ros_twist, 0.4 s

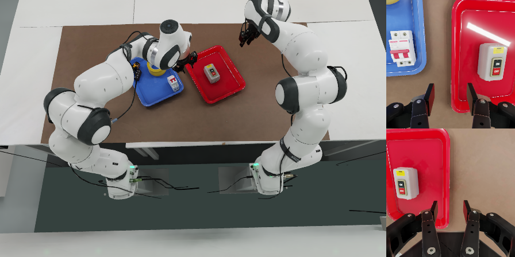R 623 -286 187, -8 22 -97, 43 -87 -23, 45. L 477 24 187, 10 -17 -98, 43 -88 20, 47. Camera -157 2 1181, 30 0 -96, -2 -100 -1

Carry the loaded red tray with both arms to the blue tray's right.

right_twist: {linear: {x: 0.001, y: 0.000, z: -0.001}, angular: {x: 0.00, y: 0.00, z: 0.01}}
right_gripper: {position: 0.046}
left_twist: {linear: {x: 0.000, y: 0.000, z: 0.000}, angular: {x: -0.01, y: 0.01, z: 0.00}}
left_gripper: {position: 0.046}
